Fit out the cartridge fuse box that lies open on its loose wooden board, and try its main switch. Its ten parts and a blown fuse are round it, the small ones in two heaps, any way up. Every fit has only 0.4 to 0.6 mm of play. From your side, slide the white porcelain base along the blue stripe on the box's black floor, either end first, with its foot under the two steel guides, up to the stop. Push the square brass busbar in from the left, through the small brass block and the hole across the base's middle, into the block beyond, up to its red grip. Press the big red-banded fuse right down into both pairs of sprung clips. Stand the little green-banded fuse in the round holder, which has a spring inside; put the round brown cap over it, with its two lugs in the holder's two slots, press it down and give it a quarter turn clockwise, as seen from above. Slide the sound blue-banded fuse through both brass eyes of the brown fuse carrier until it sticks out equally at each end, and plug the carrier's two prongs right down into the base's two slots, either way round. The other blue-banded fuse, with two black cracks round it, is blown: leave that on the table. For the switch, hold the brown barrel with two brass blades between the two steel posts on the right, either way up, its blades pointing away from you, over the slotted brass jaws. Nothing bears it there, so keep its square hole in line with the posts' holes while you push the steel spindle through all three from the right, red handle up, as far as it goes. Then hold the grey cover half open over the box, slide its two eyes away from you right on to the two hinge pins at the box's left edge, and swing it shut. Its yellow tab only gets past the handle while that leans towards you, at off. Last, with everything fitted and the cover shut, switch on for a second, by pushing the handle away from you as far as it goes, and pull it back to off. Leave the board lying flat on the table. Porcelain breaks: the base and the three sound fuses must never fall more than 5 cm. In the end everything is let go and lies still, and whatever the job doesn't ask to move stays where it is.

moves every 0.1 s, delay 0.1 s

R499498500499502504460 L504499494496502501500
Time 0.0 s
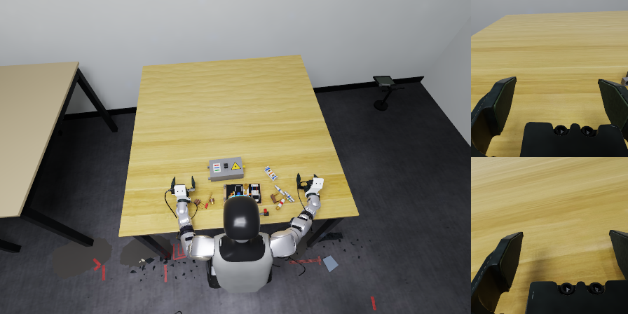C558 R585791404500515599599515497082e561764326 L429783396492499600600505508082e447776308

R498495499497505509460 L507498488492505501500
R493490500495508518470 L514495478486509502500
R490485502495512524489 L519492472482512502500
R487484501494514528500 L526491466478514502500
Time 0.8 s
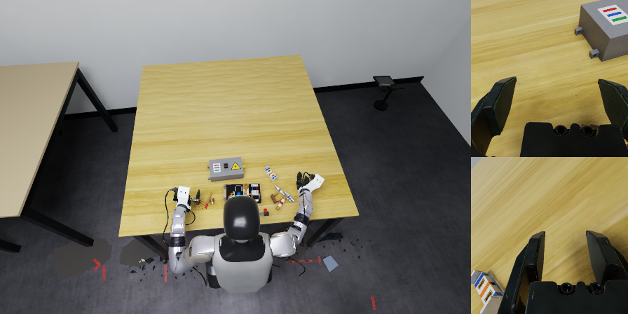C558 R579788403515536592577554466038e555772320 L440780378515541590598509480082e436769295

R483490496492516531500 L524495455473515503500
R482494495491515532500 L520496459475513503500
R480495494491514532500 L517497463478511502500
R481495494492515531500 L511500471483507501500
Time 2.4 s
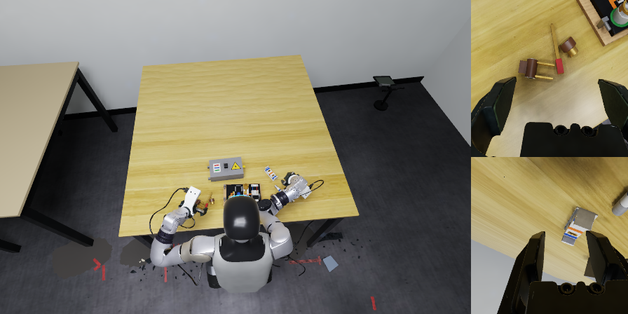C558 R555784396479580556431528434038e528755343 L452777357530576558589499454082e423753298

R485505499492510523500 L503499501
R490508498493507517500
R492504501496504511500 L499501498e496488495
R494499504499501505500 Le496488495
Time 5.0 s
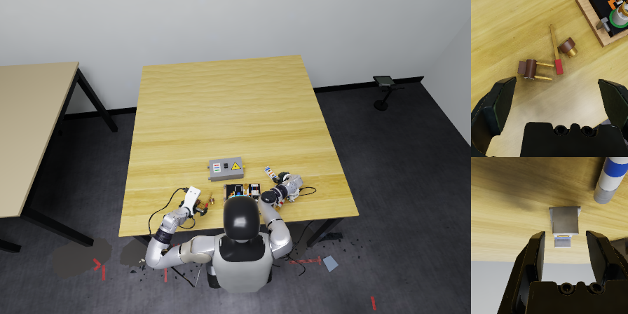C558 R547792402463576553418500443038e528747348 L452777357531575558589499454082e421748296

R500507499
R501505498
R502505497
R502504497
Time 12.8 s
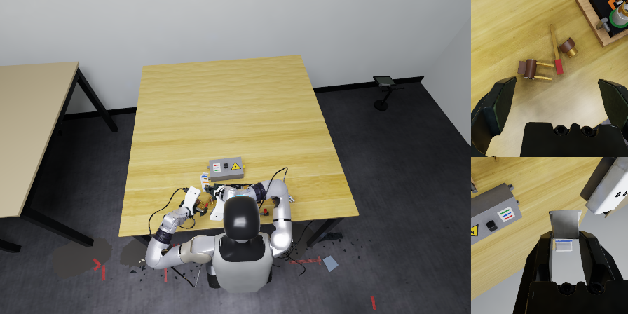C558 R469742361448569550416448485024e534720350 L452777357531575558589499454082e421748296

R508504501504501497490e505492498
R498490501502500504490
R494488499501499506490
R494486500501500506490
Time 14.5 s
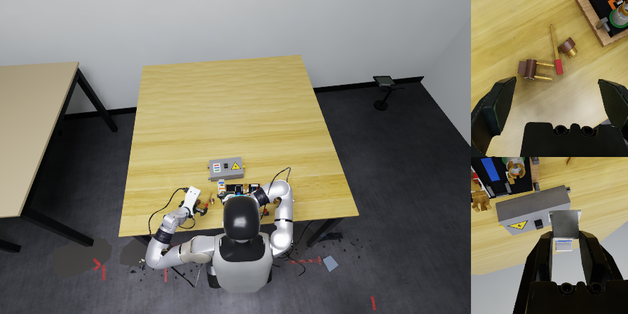C558 R484760362473577558404475487024e537721350 L452777357531575558589499454082e421748296

R543551498503504480490
R532540498502503486490
R525530497501502489490
R515526497500500493490e489502501
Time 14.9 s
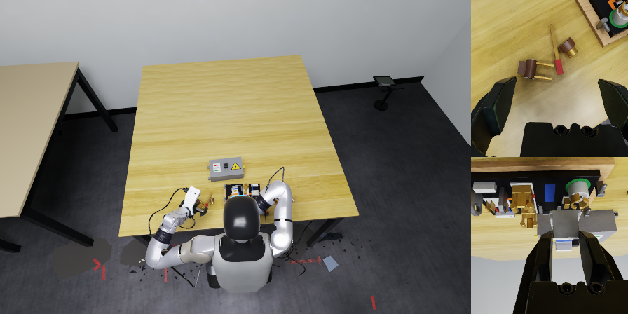C558 R497775362492578563400496491024e536723350 L452777357531575558589499454082e421748296

R510527497500500496490e487503501
R507520498
R508512498499501498490
R505505499
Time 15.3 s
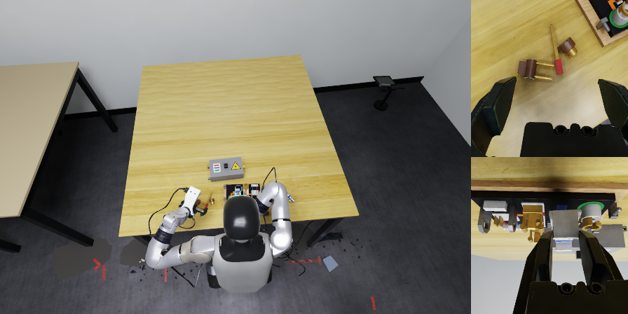C558 R499782361495577563400500491024e532725350 L452777357531575558589499454082e421748296

R504504498
R504504498
R504504498
R503503498
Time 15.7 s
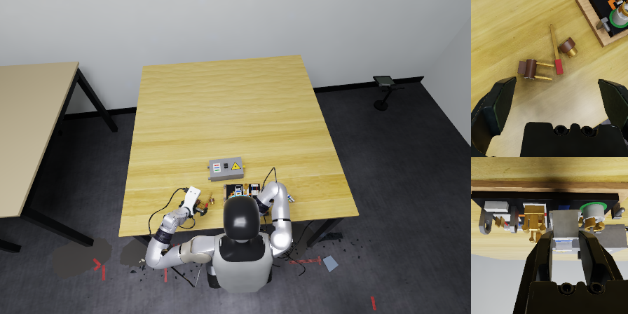C558 R500782362495577563400500491024e533725351 L452777357531575558589499454082e421748296

R502502498
hold
hold
hold
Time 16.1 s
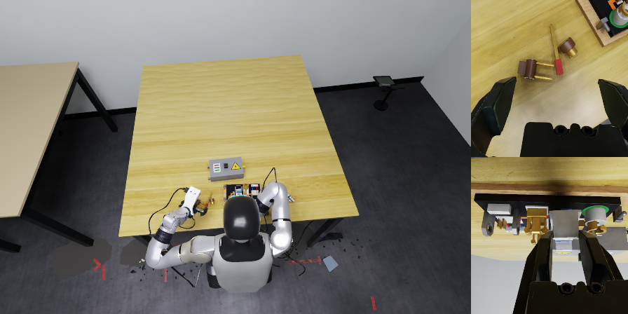C558 R500783361495578563400501491024e533725351 L452777357531575558589499454082e421748296

Re490489498
Re485483496
R503501500
R504502500499502499490
hold
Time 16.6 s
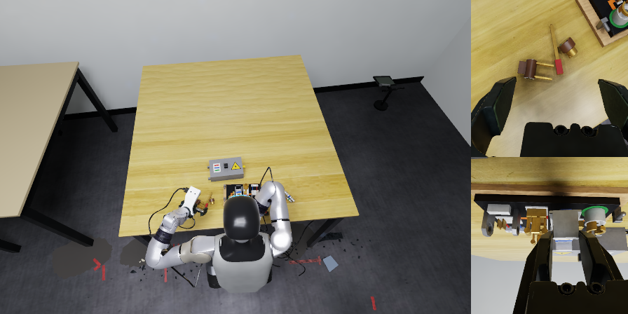C558 R500783361495578563400501491024e529722350 L452777357531575558589499454082e421748296

hold
R499499501
hold
hold
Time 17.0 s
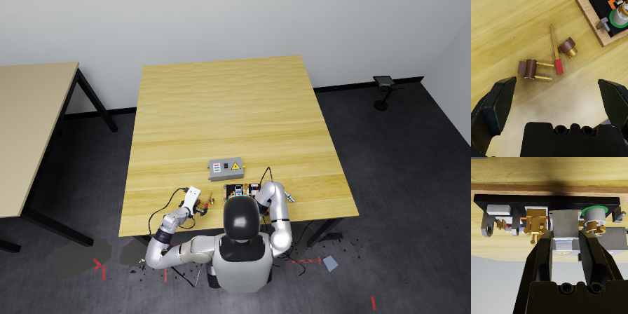C558 R500783361495578563400500491024e529721350 L452777357531575558589499454082e421748296

hold
hold
hold
R500502500
R500504500501500501490
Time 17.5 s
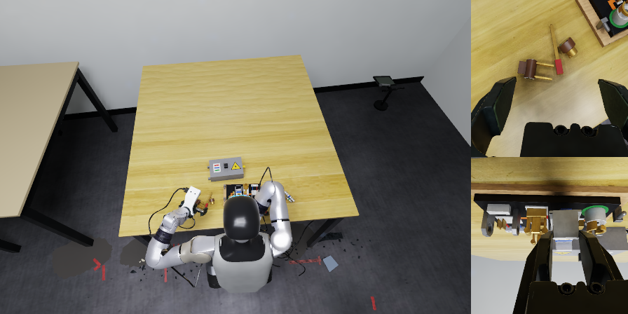C558 R500783361495578563400501491024e529721350 L452777357531575558589499454082e421748296

R500506500
R499507501502501502490
R498507502
R498507502502500502490
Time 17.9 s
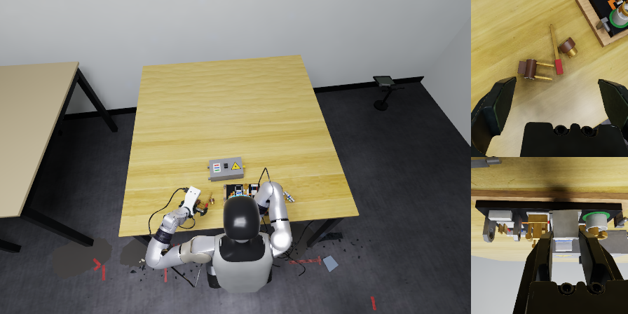C558 R500785361495577563400500491024e528723350 L452777357531575558589499454082e421748296

R499506504500500501490
R498506503497500501490
R499505504
R500504504
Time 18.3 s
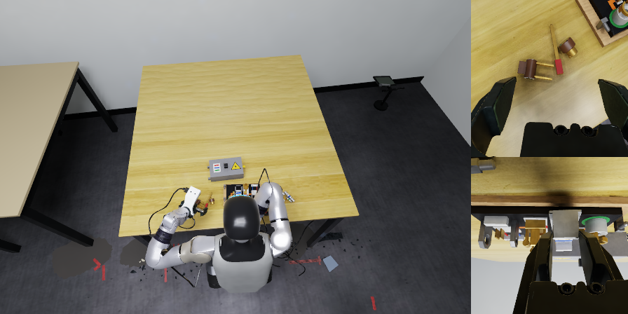C558 R500787362494577563400499491024e528724350 L452777357531575558589499454082e421748296

R499502504
R500501505
R499501503
R500501502
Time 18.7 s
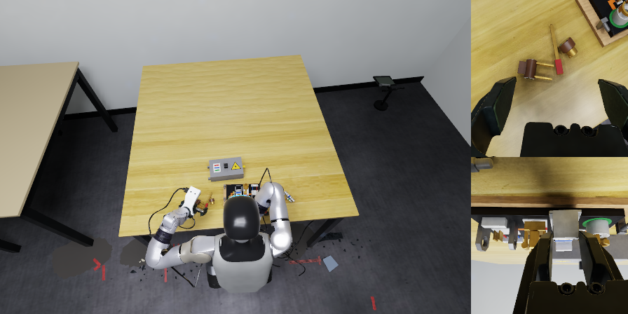C558 R500788363494578562400499491024e529724350 L452777357531575558589499454082e421748296

R502501501
R504501500
R504501500
R503501500
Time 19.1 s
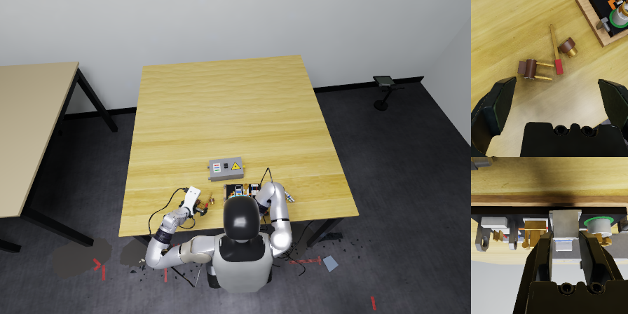C558 R500788363493578562400498491024e530724350 L452777357531575558589499454082e421748296

R502501500
R502501500
R502501500
R502501500
R502501500
R502501500
hold
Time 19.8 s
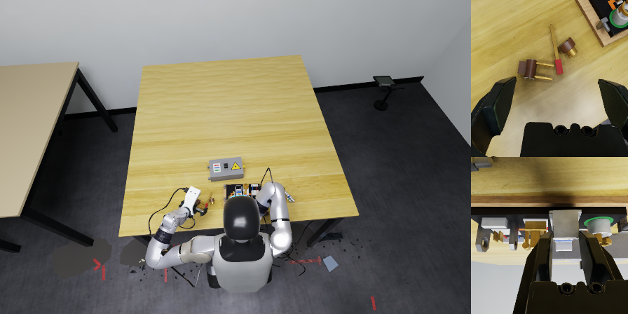C558 R500788363493578562400498491024e530724350 L452777357531575558589499454082e421748296

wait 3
R501500501
R500500503500503499490
R498500504500505499490
R495500506500507500490
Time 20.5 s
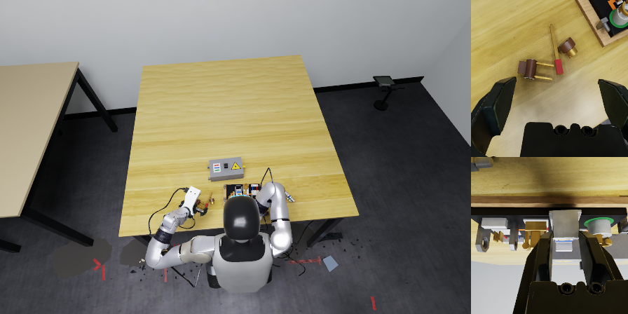C558 R500788363494578562400499492024e530725350 L452777357531575558589499454082e421748296

R497499505500506500490
R498499503500503500490
hold
hold
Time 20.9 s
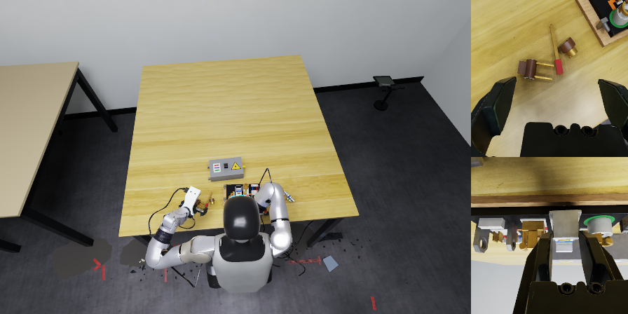C558 R499788365497578562400499496024e529725350 L452777357531575558589499454082e421748296

hold
R498499503
R498500504
R498500507501501500490
R498500508502502501490
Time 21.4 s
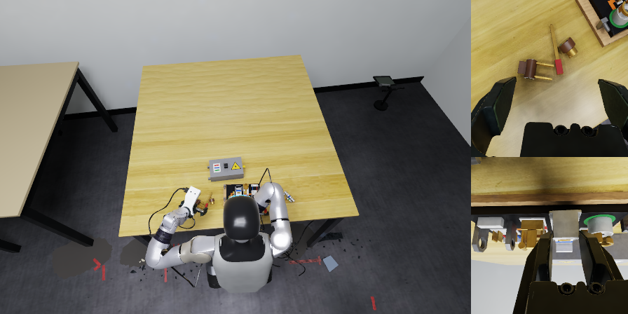C558 R499788365498578562400499497024e529725350 L452777357531575558589499454082e421748296

R498500509
R498500509501502501490
R498500507
R498500507
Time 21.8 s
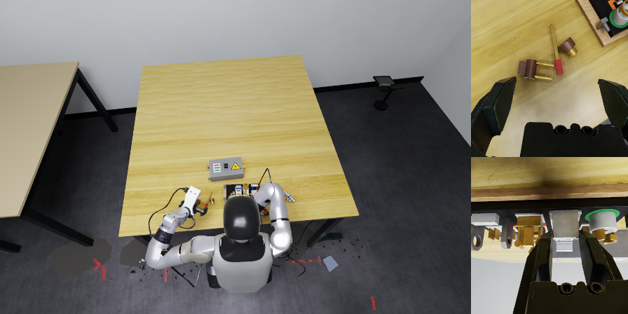C558 R499788368499577564400499499024e529726350 L452777357531575558589499454082e421748296

R498500506
R499500506
R499499504
R499500502
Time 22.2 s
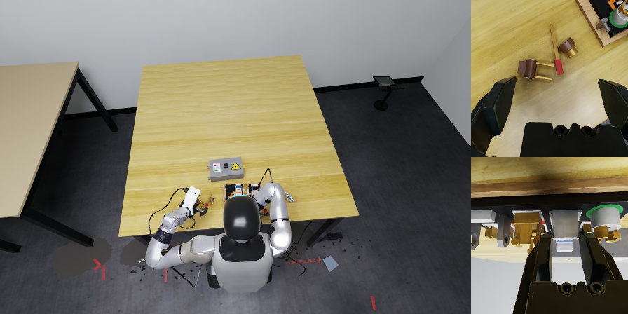C558 R499788370500577564400499500024e530725350 L452777357531575558589499454082e421748296

hold
hold
hold
R499499501
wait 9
R499500500
R499500499
R499500499500500500514
hold
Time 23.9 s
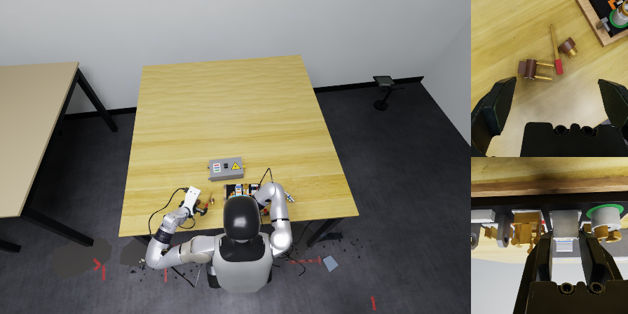C558 R499788370500577563400499501025e530725350 L452777357531575558589499454082e421748296

R498500499
R501500499500500499493
R502500499500500499492
R500500499500500499495
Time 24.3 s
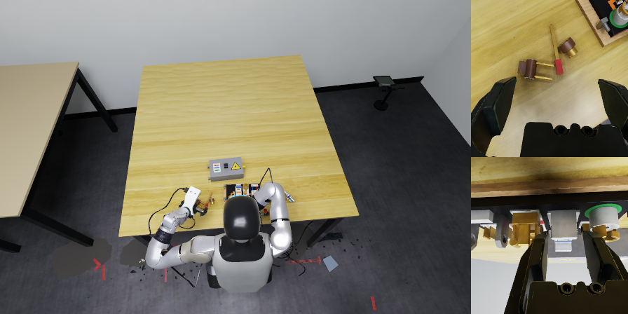C558 R498788370499577563400498500032e530725350 L452777357531575558589499454082e421748296

hold
hold
hold
R498495496
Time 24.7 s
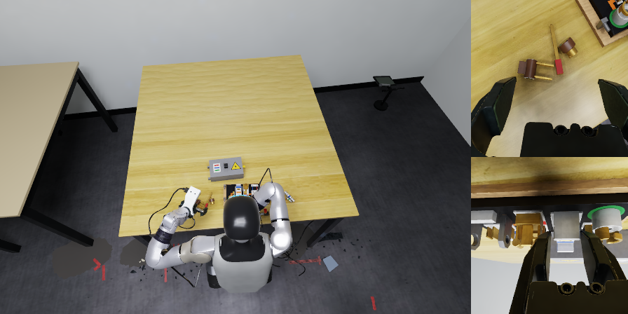C558 R499788370500577563400500501027e529725350 L452777357531575558589499454082e421748296

R498490492
R498485488
R497483486
R501484490497503504531
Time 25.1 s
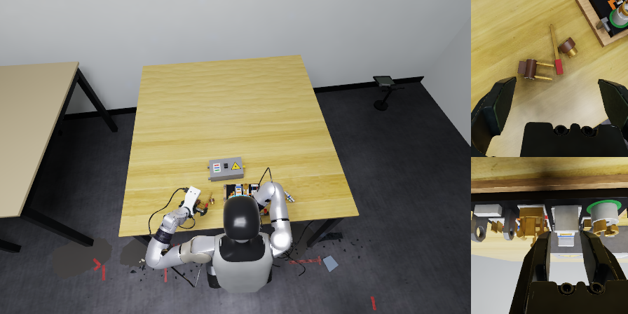C558 R499785368501577564400501501027e530723350 L452777357531575558589499454082e421748296

R505487495494507506531
R516489501490515509518
R522492501486519510500
R532495502483524513500
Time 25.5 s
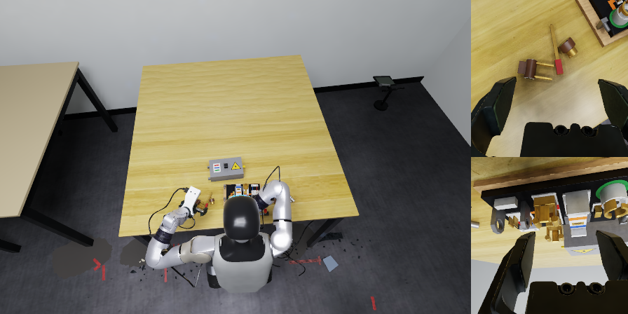C558 R503781367503581559401496511057e534721350 L452777357531575558589499454082e421748296

R533497501482524515500
R536499503482525515500
R535500504482524515500
R536502505482525516500
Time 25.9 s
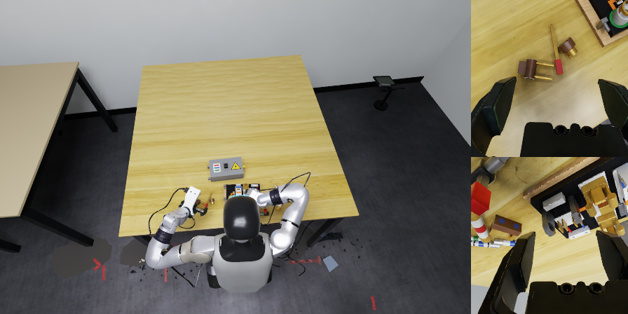C558 R519781368508593535414489550057e555721345 L452777357531575558589499454082e421748296

R535503506482525516500
R535504507483526516500
R535504508483527516500
R530505508485525514500
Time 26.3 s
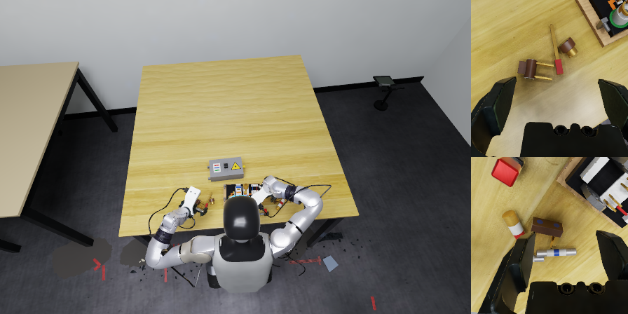C558 R535783370501599511439492579057e566723338 L452777357531575558589499454082e421748296

R524506508487522513500
R514506506491516510500
R508505506494512508500
R501501505498506505500
